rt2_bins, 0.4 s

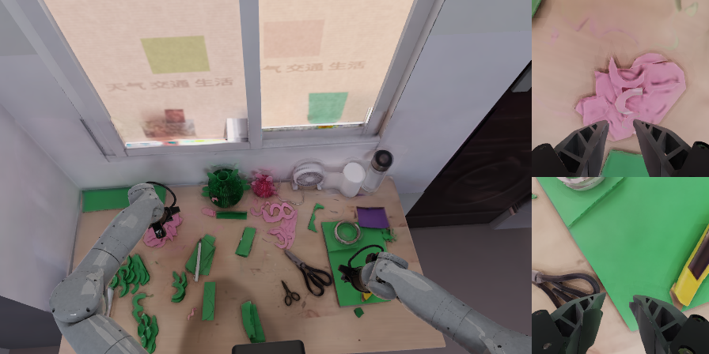R 291 -274 66, 20 15 -97, -50 -84 -23, 31. L 541 334 60, 20 6 -98, -29 96 0, 25. Camera 20 5 1246, 50 -3 -87, -6 -100 0

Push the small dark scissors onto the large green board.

0 122 170 128 119 129 161 157 128 128 128 128 128 128 173
